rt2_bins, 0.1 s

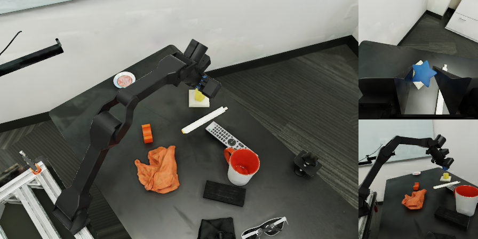R 602 87 107, 61 8 -79, 13 -99 0, 38. Camera 78 -380 936, 36 40 -84, 75 -67 0

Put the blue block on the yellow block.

0 128 127 126 128 129 128 184
